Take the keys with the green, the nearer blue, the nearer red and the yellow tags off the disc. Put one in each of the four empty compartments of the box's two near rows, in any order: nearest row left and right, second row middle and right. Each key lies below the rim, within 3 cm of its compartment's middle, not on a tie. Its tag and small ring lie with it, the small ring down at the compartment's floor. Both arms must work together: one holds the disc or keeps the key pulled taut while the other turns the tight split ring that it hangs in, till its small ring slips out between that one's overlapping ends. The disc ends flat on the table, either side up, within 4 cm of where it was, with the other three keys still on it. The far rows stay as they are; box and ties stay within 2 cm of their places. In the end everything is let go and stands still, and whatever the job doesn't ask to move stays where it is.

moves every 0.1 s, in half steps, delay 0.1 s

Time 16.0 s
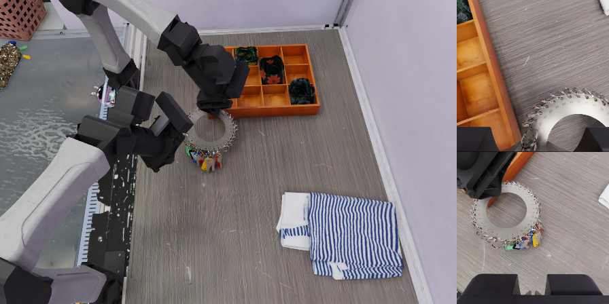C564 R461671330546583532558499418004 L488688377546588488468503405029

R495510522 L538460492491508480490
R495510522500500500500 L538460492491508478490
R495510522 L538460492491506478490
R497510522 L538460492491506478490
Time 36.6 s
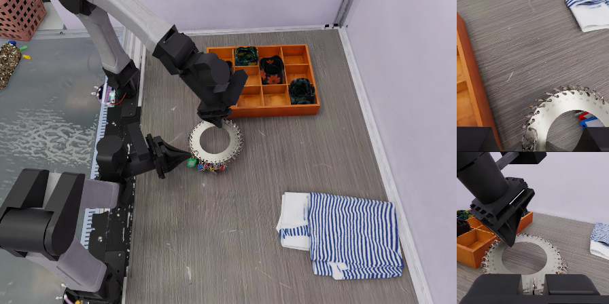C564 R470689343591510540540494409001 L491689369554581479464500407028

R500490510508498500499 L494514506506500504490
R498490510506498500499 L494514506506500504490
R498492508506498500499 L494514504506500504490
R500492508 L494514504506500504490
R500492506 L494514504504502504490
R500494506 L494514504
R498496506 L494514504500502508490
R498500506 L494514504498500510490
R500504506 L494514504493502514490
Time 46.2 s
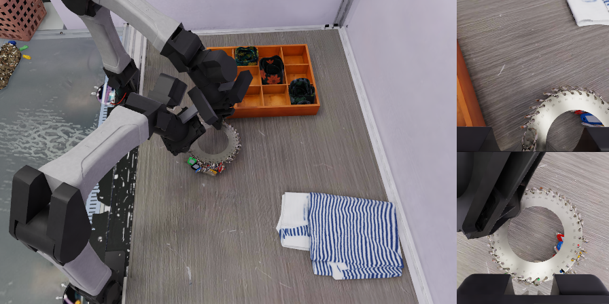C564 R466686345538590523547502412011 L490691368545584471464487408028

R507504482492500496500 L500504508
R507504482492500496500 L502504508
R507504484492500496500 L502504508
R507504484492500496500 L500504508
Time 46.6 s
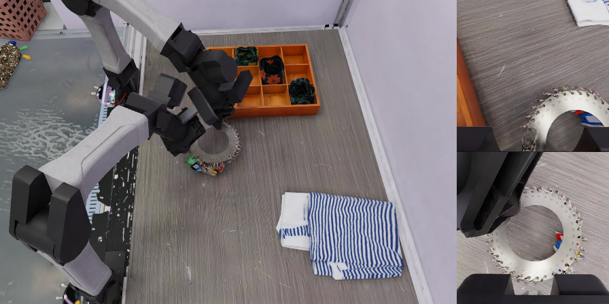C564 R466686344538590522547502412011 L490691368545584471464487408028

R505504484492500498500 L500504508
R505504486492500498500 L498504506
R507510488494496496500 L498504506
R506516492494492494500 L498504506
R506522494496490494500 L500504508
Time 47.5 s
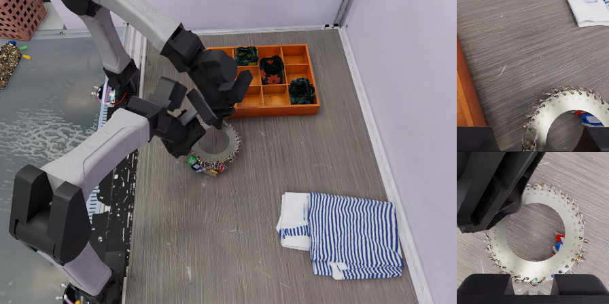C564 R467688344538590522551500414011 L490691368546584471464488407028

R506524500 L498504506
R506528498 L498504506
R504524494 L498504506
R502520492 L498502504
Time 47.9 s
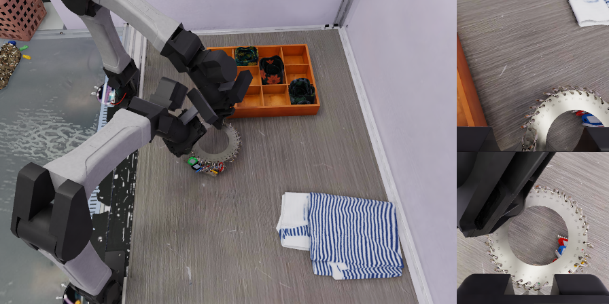C564 R468689345539589524553500415011 L490691368546584472464489407028

R502518492
R502516490
R502516490
R502516490
R502516490
R502516490
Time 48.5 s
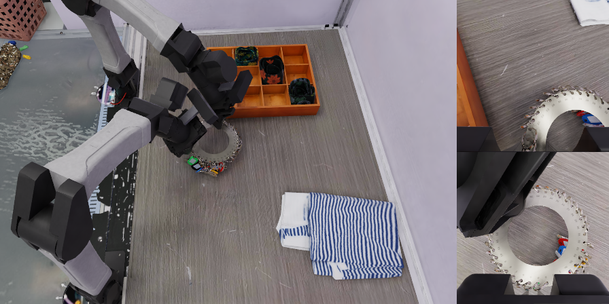C564 R468689345539589525553500415011 L490692369546585473464489407028

R502514490
R502510492
R504504496
R504498500
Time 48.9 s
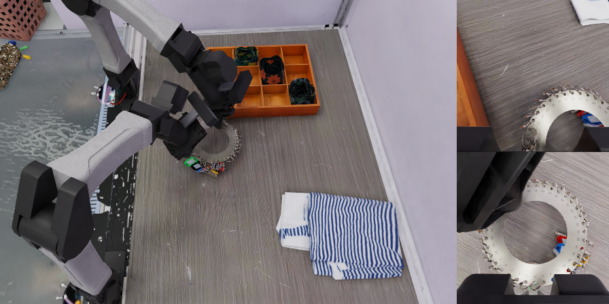C564 R467692344538590523554499416011 L490692369546585473464490407028

R504496502
R504496500
R502496500
R502496500
R502496500
R502496500
R502496500
R502496500
R502496500
R502496500
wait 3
R502498502
R506500504
R506500502
R508500500
R508500498
R508500494500498500500
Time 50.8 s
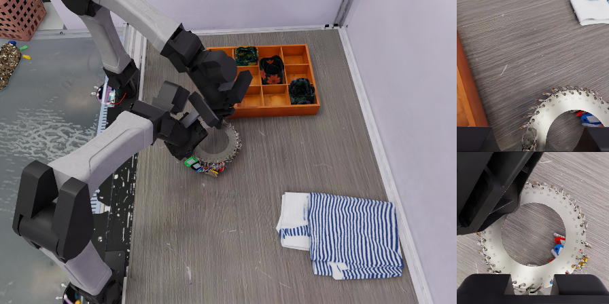C564 R468692344539589523554498416011 L490692369546585472464489407028

R508500492500496500500
R509500488
R509498486500494498500
R509498484500494498500
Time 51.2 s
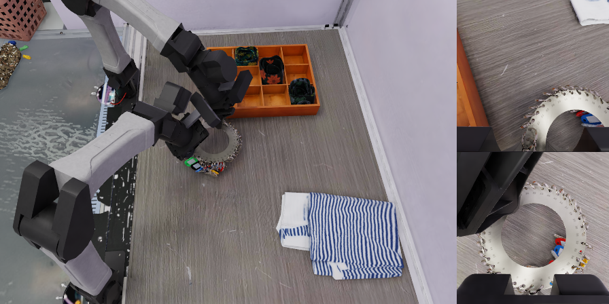C564 R469692344538589524555499416011 L490692369546585473464489407028

R507494482498494498500
R509492480498494498500
R507492480
R507492482
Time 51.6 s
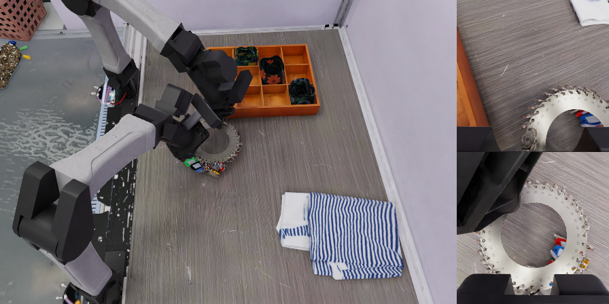C564 R469693344537589525557500418011 L490692369546585473465489407028

R507492482
R507492484
R507492484
R507492484
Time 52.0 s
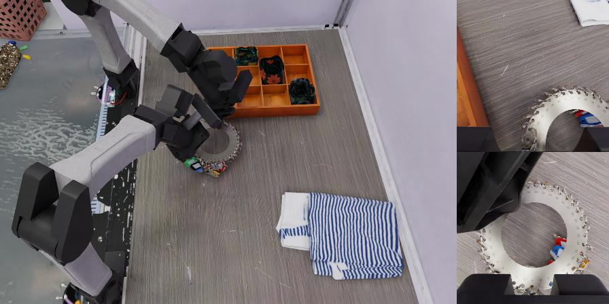C564 R469693343537589526558500418011 L490691369546584473465489407028

R507492484
R507492484
R505492484
R505494486
R498496496
R494496504
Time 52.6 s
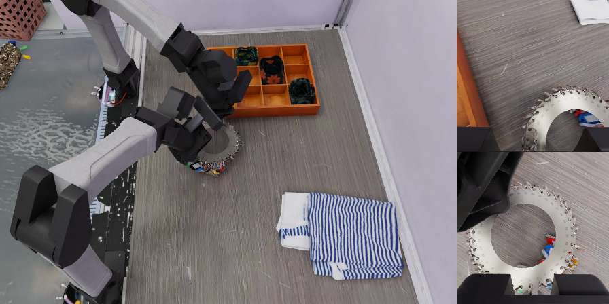C564 R471692341538589524557498418011 L490691369545585472464489407028

R494498506
R494498506
R494496506
R492498506
R492498506
R492498506
R492496508
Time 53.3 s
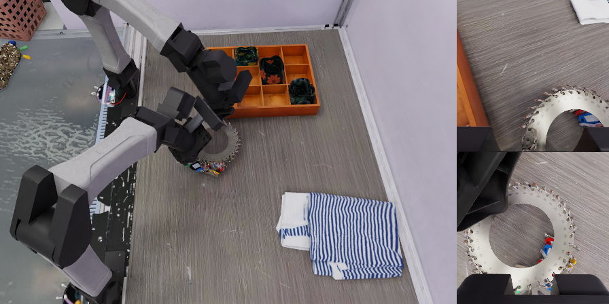C564 R471692340538589523557497418011 L490691369545585472464489407028

R492496508
R492496508
R492496508
R492496508
R492496508
R492496508
R492498508
R494498508
R496500506
R496500506
R496500506502498502488
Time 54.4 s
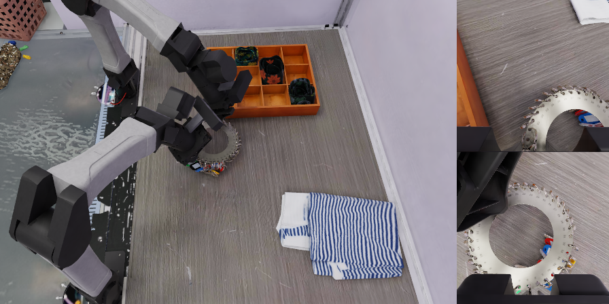C564 R471692340539589524557497418011 L490691369545585472464489407028

R496500504502498502488
R498500504
R496500504
R496496504508500490500
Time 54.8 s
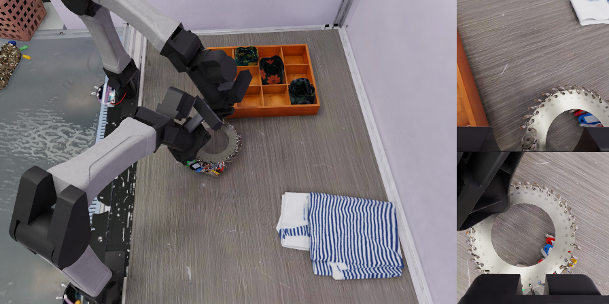C564 R471692341538589524557498418002 L490691369546585472464489407028

R494494504515500481498
R498492504521500471498
R502494506524502467498
R508498508524502465498
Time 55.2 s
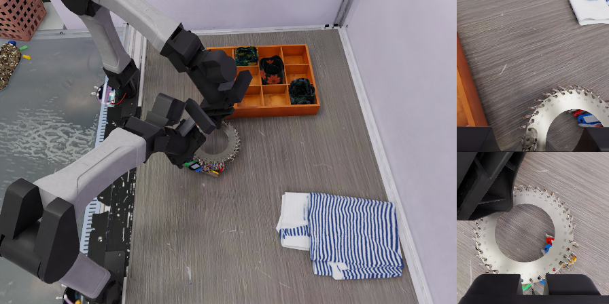C564 R469691340545583531558499418002 L490691368545585472464488407028

R510498510524502463498
R512498511524502463498
R512496511524502463499
R512494511524502461499
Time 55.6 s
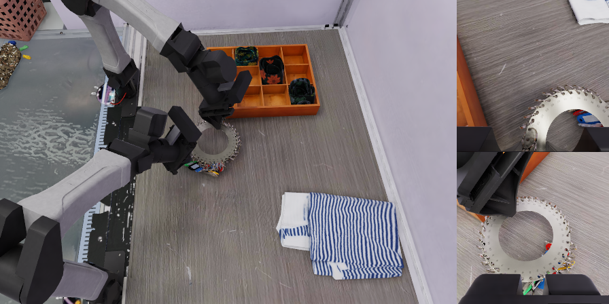C564 R469691340558570541558500418002 L490691368545585472464488408028

R512492511524502461498
R512492511526502461499
R512490511526502461499
R511490513526502461499
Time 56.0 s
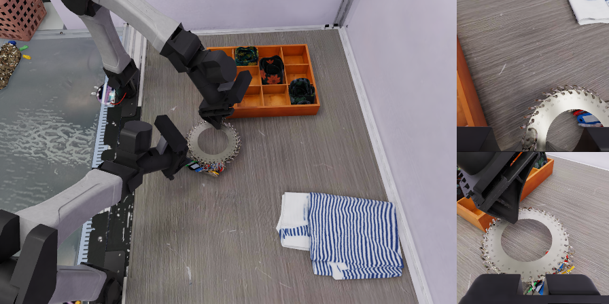C564 R469692340569553549558499418002 L490691368545585472464488408028

R512488511526504461499
R513488513528504461499
R513490513528504461499
R513488513528504459499
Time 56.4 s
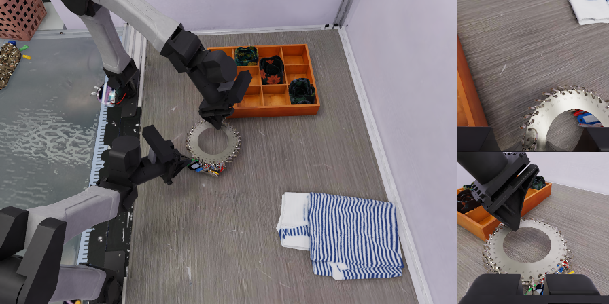C564 R470693340577534554558499419002 L490691369545585472464489407028

R512484511530502459499
R510480508523502469499
R508478508517502481499
R506476506511504488499
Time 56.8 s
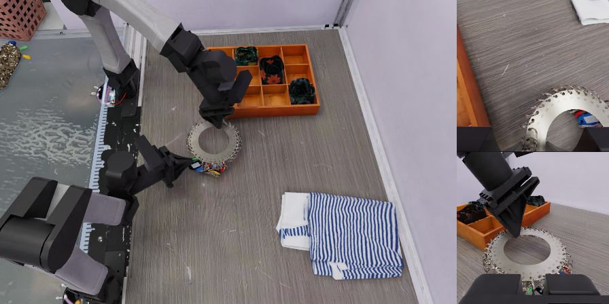C564 R470694341580516557558497419002 L490692369546585473464490407028

R506482506508504492499
R504488506506502496499 L494502496
R504494506 L494502496
R502496506 L494502496
